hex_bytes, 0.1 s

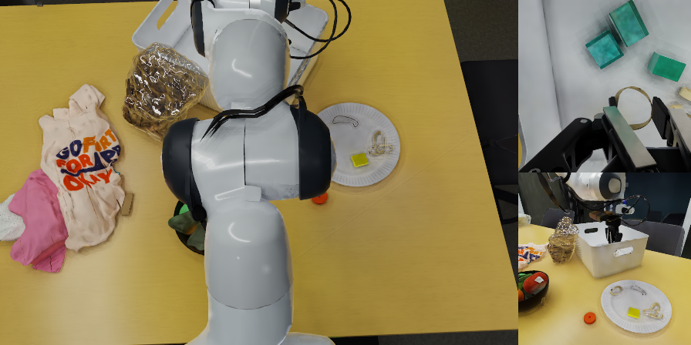R 7 927 706, 2 100 -3, -85 3 52, 38. Camera 1014, 0 92 40, 100 0 0

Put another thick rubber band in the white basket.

8008038727F87F97FFFF7
